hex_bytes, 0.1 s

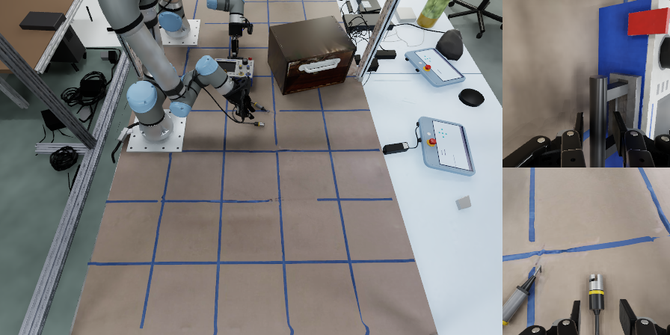R 0 927 802, 57 82 -9, -14 -1 -99, 39. L -94 970 1232, -5 70 -71, -5 -71 -70, 31. Camera 1006, 0 87 49, 100 0 0

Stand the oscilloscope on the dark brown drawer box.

8008008008008008008CE800800800800800800FFF
